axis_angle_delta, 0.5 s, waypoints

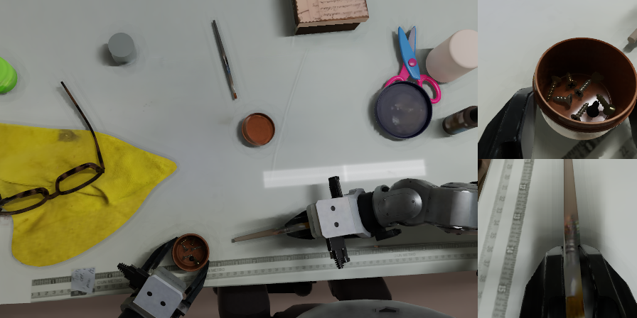R 146 63 12, -19 73 -66, 98 17 -9, 9. L 110 212 14, 70 -54 -48, -61 -79 0, 48. Camera 150 200 698, 14 -8 -99, 0 -100 9

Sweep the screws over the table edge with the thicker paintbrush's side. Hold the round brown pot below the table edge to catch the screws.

right position: 0.2 0.0 0.0; rotation: 0.22 0.46 -0.86 0.2; gripper: 3.6
left position: 0.0 0.0 0.0; gripper: 7.8
